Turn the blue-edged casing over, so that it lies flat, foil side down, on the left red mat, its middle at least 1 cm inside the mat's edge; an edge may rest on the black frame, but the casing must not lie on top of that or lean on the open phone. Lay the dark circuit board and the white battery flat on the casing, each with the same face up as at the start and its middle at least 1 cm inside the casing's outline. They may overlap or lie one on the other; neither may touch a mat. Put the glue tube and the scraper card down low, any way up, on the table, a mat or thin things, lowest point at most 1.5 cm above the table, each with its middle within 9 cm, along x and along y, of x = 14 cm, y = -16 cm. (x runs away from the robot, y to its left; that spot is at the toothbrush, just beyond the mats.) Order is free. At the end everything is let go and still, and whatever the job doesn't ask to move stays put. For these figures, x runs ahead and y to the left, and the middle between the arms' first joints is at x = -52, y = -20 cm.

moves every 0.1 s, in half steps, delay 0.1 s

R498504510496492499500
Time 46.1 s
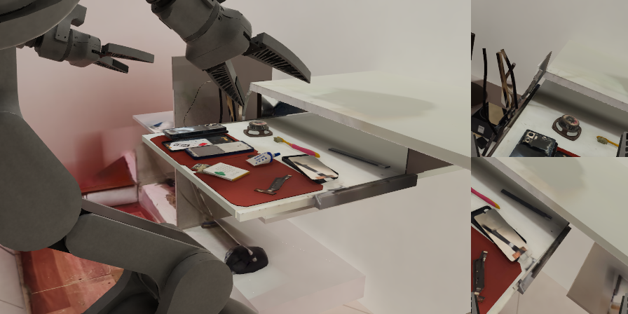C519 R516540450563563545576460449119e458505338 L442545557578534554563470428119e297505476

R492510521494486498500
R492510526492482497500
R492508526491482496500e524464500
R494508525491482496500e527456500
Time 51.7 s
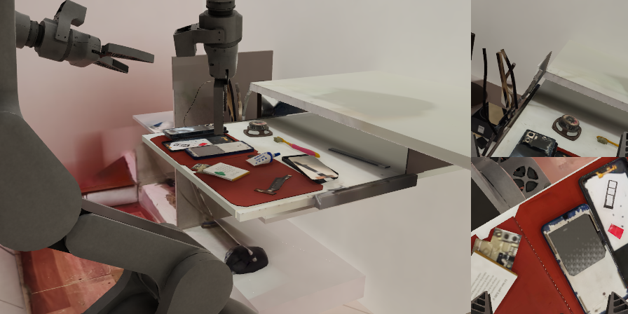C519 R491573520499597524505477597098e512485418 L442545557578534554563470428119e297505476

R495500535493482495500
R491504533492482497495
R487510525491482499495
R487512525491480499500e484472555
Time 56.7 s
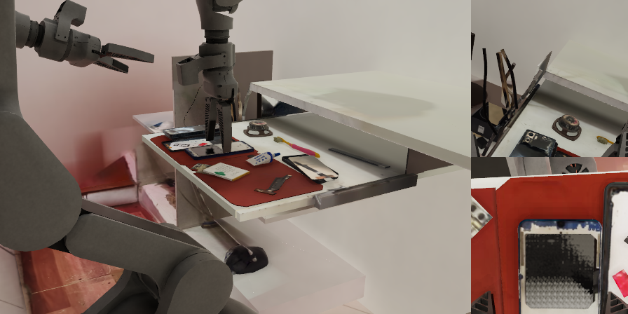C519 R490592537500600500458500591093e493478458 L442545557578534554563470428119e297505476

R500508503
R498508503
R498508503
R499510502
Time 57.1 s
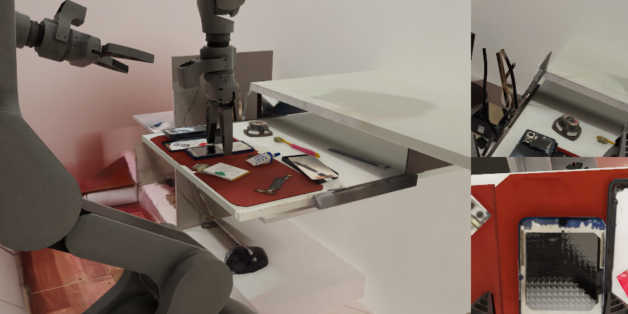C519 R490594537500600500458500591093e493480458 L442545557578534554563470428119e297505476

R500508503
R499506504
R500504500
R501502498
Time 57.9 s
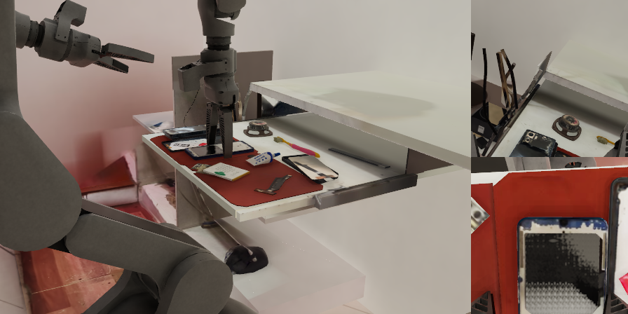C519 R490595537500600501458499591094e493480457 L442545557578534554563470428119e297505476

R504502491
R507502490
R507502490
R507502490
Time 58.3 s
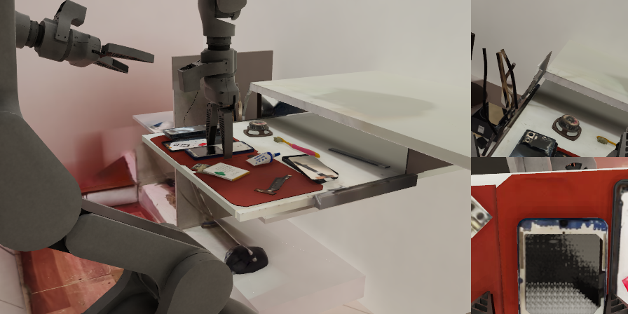C519 R490595536499600502458498591094e494479456 L442545557578534554563470428119e297505476

R508502489
R508502489
R509500491
R507500493
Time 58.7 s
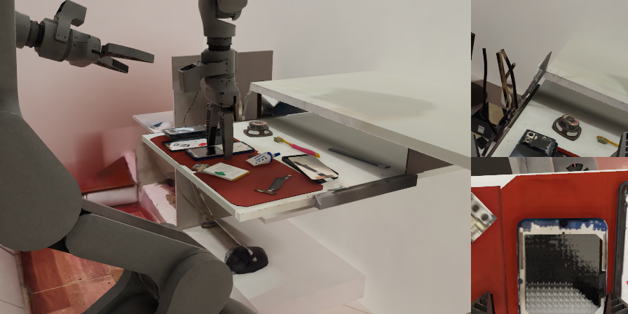C519 R490595535499600502458498591094e495479456 L442545557578534554563470428119e297505476

R506502495
R508502496
R508502496
R508502496
R505500496
R505500496
R505500496
R505502496
R505502496
R505500496
R505500496
R505502496
R505502496
R505502496498500499495
R505502496498500499495
R504502498498500499490
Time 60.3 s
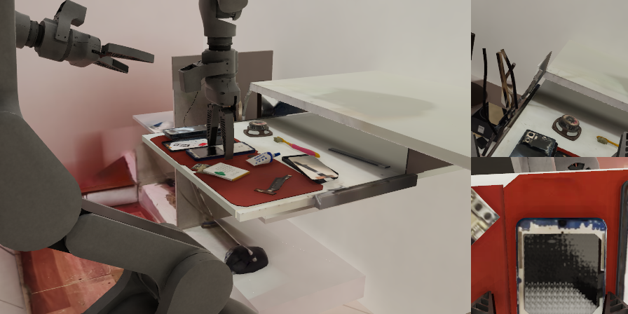C519 R491595535499600501458499591091e495478456 L442545557578534554563470428119e297505476

R502502497500500500490
R502504497499500502490
R502502494497500500490
R502504494498500499490
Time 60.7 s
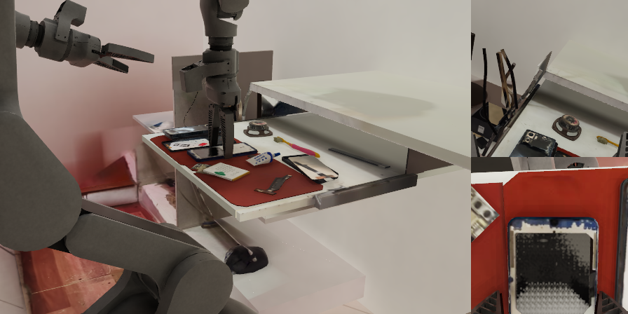C519 R491595535499600501458498591077e495479456 L442545557578534554563470428119e297505476

R500502497500500500490
R500502497500500500490
R500502497500500500495
R500502497500500500495
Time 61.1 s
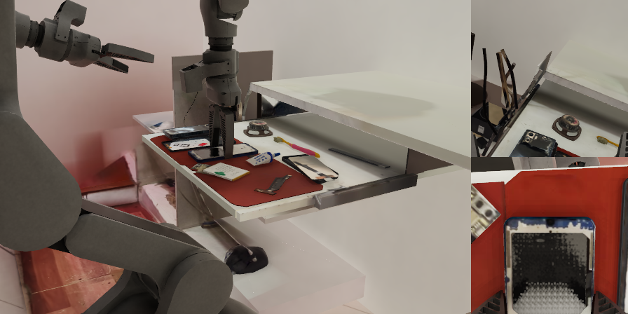C519 R491595535500600501458499591073e495479456 L442545557578534554563470428119e297505476

R500502497499500502495
R500502497499500502505
hold
hold
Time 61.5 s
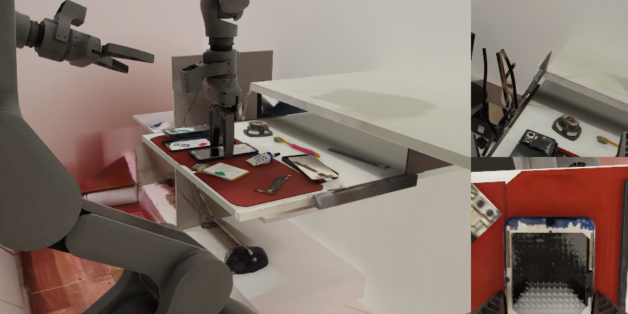C519 R492595534499600501458499591073e495479456 L442545557578534554563470428119e297505476

hold
R498494499 L505502496504506498500
R498488499 L511504491507512497500
R498478499 L512506489510516497500
R497468505 L514506488511518495500
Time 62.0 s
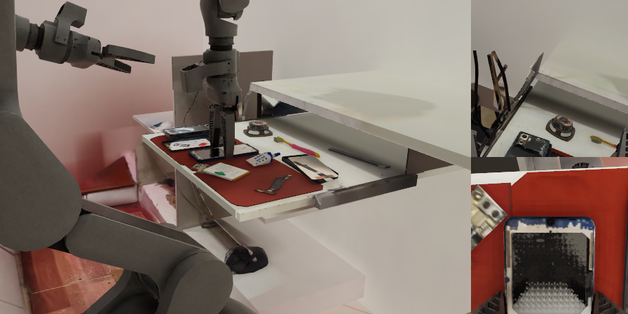C519 R492595533500600500458500591073e495478456 L443545556581531550558471424119e297505477

R497462508 L515508486511518495500
R496472509 L509506491507512497500
R495472507505504506500 L511504491508512496500
R493468503508506513500 L516504487512518494500
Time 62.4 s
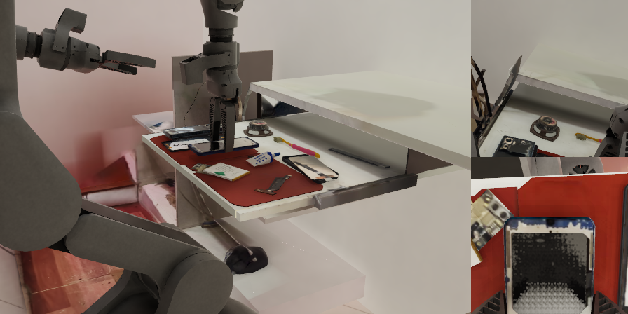C519 R492590533499600500458500591073e497475454 L446546553587525543549474417119e296504481

R497466505508506513500 L516506487512518494500
R494466501512508518500 L519504487512520494500
R490466498516512526500e536482449 L521504483513524492500
R494472498514510522500 L517504490512518494500
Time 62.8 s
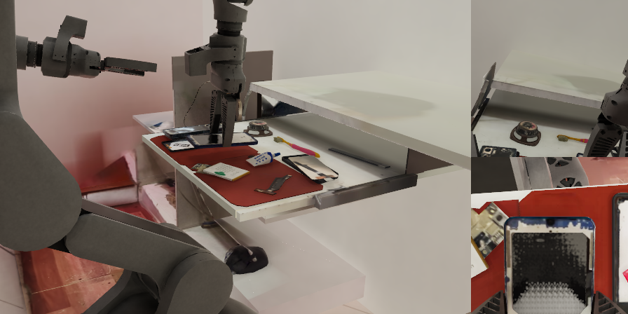C519 R490585531489599505463491592073e501472448 L449547550593518532535478409119e296506486

R498474496512510521500 L517504490513518495495
R492470494515512528500 L521504483515522493495
R495474497511510522500 L518504488511518495500
R492474497513510524500 L518502488512518494500
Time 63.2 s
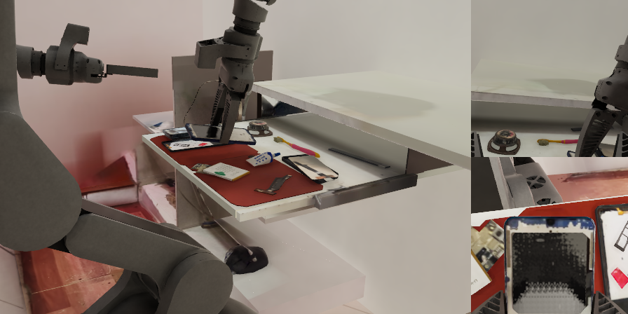C519 R490581528475596514471479593073e507471438 L453549547597512520522484404114e298510492

R487470498515512528500 L521502483513524492500
R493476495514512522500 L518504488512518494500
R492476497514512522500 L519502491512518494500
R492472494515512528500 L521504483515522493500
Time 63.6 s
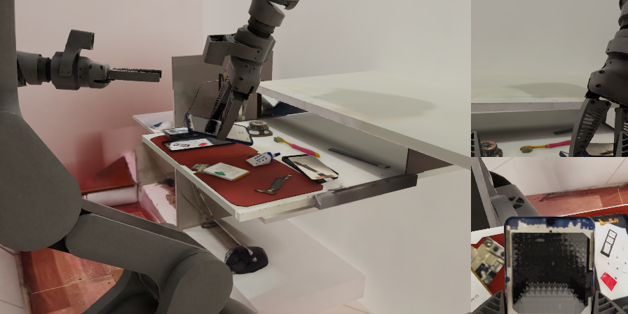C519 R489577526463590523482468593073e510474429 L456550544599507507508491401114e300514499

R495476497511510522500 L518502488512518494500
R497474498513512524500 L518502488512520494500
R491468499515512528500 L521504483513524492500
R497476498512510521500 L518502488512518494500
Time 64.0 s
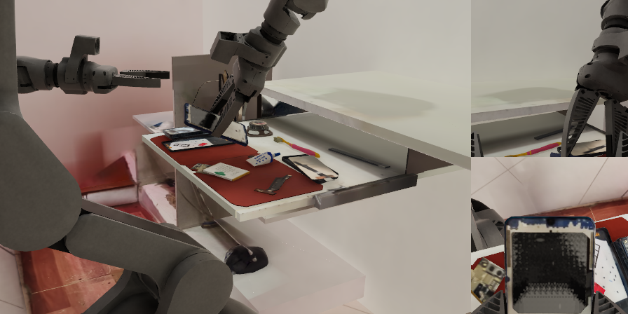C519 R487573523451581532494459591073e512478420 L459551540600503493493499400114e305519507

R497474498514512522500e503534458 L519500491512518494495
R495466497518514527500e500540451 L520504482515522493495
R496478492511512522500 L517502490512518494500
R498476496511512522500 L519502491512518494500
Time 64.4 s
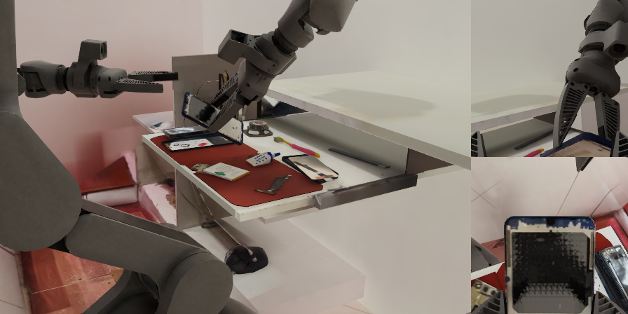C519 R486570521442570542507452588073e513484412 L463552537598499480480507402108e311523515

R497466498516512526500 L520504485513522492500
R501476496514510522500 L519500491512518494500
R501476496514512522500 L520500492513518492500
R499468494515514528500 L520504485516522491500
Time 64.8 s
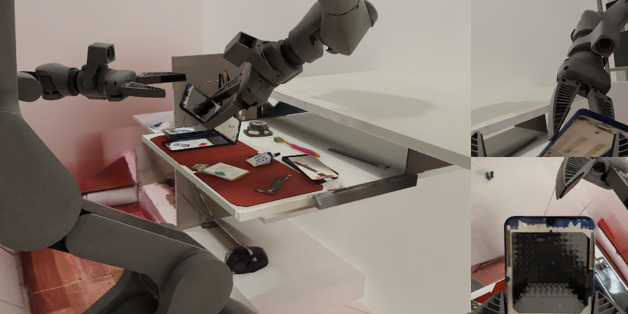C519 R485566519435557551519448583073e512489406 L466553534594497466467515407108e318527522

R502474494511512522500 L517500493512516494500
R500476493512510521500 L517500493512518494500
R500468493514512525500 L520504485515522493500
R502476494512512521500 L519498494513518492500
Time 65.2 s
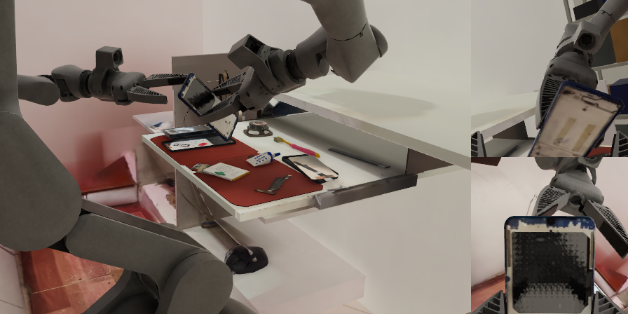C519 R484561517431542559534446577073e510495401 L469555530588497453455523414108e327530529

R501478491512512521500e483542471 L519498494513518492495e551492556
R503468492516514526500e477550470 L521504488513522492495e562488565
R500484486509510521500 L516500499512516494500
R501484488509510521500 L520496499513516492500
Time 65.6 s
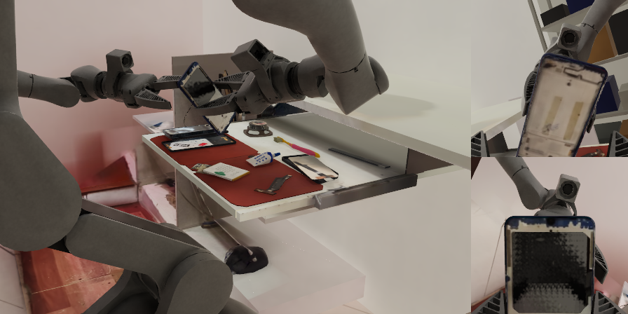C519 R484557514431526567547446570073e507502396 L472556527581497441445532423103e338530539

R503470492514514525500 L521500488514522490500e570490549
R501480488512510521500 L521494495511518491500e562482551
R504478491512510521500e473542476 L519492504513514492500
R504472491513512524500e468548473 L520498492512516494500
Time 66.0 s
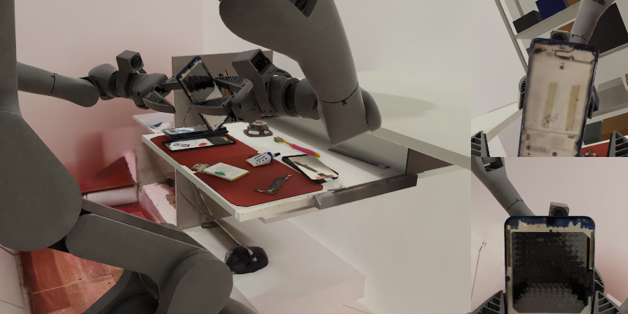C519 R483552512432511573559449562073e503508392 L475558524572498431437540433103e350529546

R499488484508512523500 L522498489509514494500
R500498490504506512500 L522494489506508495500e541482529
R507492500502504504500 L520496485505506496500e531476529
R509490504 L518494495505502496500
